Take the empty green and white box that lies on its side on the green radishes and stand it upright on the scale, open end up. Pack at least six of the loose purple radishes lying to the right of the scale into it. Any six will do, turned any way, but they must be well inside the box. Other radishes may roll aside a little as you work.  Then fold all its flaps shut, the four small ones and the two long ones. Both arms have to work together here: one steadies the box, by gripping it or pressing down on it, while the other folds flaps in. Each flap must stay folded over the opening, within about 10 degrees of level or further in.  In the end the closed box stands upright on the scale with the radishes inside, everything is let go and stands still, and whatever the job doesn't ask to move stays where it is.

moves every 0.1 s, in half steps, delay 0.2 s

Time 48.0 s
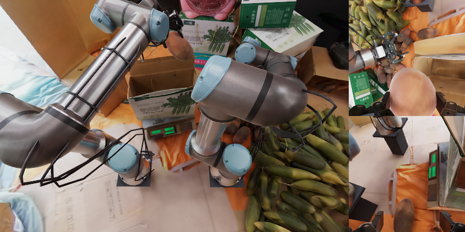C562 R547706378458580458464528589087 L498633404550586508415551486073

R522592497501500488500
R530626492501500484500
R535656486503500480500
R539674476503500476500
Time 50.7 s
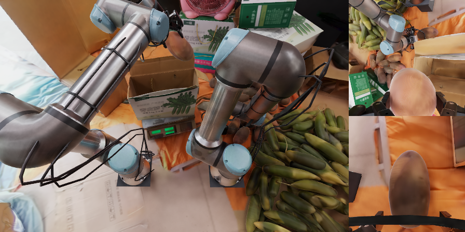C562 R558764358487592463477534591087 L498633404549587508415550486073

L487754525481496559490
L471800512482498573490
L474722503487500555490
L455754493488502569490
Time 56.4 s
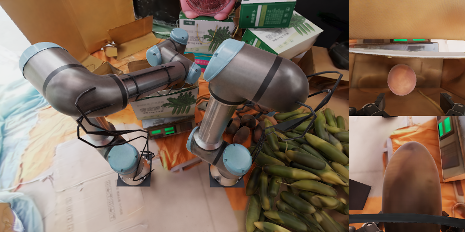C562 R556744363469587463475530592082 L485704405478598496404478484087

R497386592501508546490 L502412500502502492500
R497384594501508548490 L504410500501502490500
R498380598499508550490 L504408500503502484500
R496368608499510554490 L506398500503500480500
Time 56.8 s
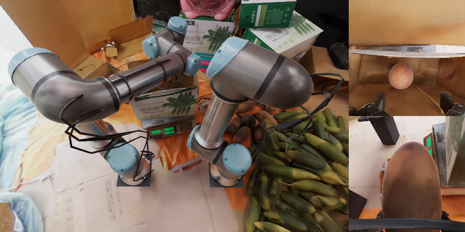C562 R556729376450578464472525593082 L485692405481598497403481483087

R484356613499510558490 L508390500504500472500
R485386587499508544490 L506412500505500478500
R475380586501508544490 L508410498505500474500
R454378575500508540490 L508408498506500470500
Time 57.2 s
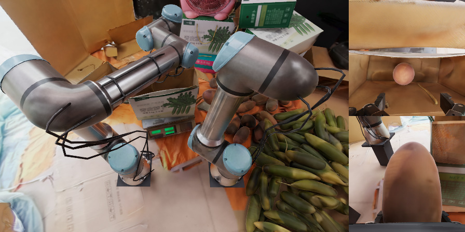C562 R555714388433566465470519594082 L486680405489599498402489483087

R432366574500508542490 L510398497506500464500
R403362562500506538490 L512388497508502459500
R383362549500506534490 L512382499508502457500
R404396532499504524490 L510408499506502468500
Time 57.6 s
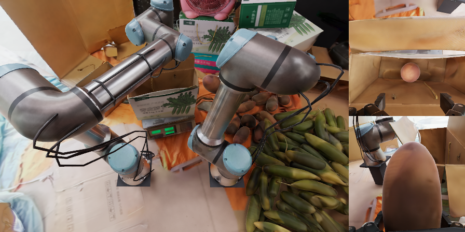C562 R550700397421553468470514595082 L487669404501600500401501483087

R393398522499504518490 L510408499506502466500
R385398515499502516490 L510406499506500466500
R371392513499502516490 L512396499508500461500
R356384512499502518490 L512386499508500457500
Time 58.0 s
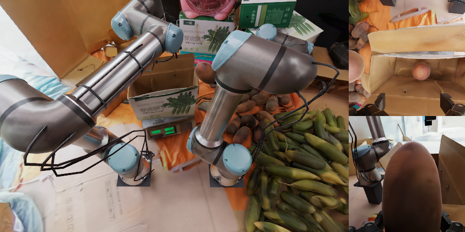C562 R538686402415543469471511595082 L488657404517599503403517484087

R388408508501502514490 L510410499506500468500
R384406509501504514490 L510408499506500466500
R380404509501504514490 L510406499508502465500
R382406509501504514490 L510408499508502465500
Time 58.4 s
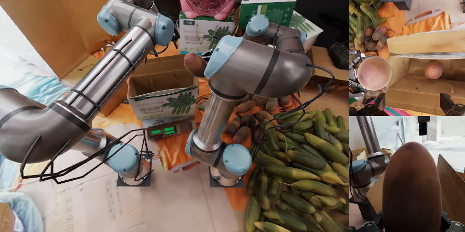C562 R523674403412537469471509595082 L489645404532595505407532484087

R384408509499502512490 L508410500506502468500
R414430505499502510490 L506432500505500476500
R444452503500502506490 L504454500503500484500
R468472502 L502474500502500492500
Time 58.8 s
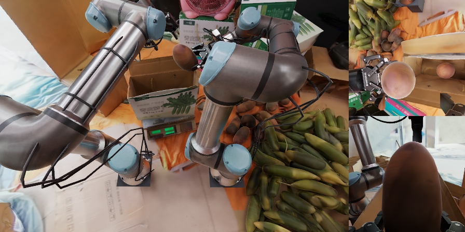C562 R509663404410532471471507596082 L490634404545589507412545485087

R484484501 L502486502
R492490500 L502494502
R494494500
R496496500
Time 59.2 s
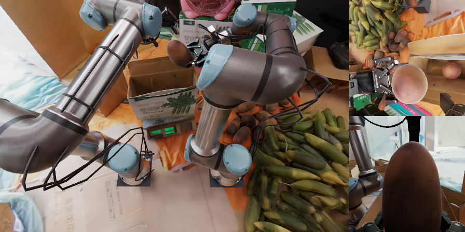C562 R504659405409530471472507596082 L491630403549587508415550485087

hold
hold
hold
hold
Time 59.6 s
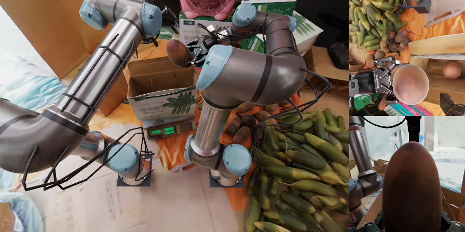C562 R503659405409530471472506596082 L491630404549587508415550485087

hold
L504510500
L510518501
L514528501
L518536501
L520538503
L520540503
L520540503
